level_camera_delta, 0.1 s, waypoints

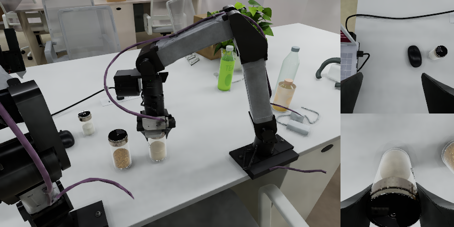R -44 478 546, 6 95 -32, -99 2 -13, 56. L -420 249 510, -37 56 74, 90 0 44, 87. Camera 560, 0 58 82, 100 1 0

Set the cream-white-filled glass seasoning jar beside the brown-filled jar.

R500503497498499500459 L500500500500500500500
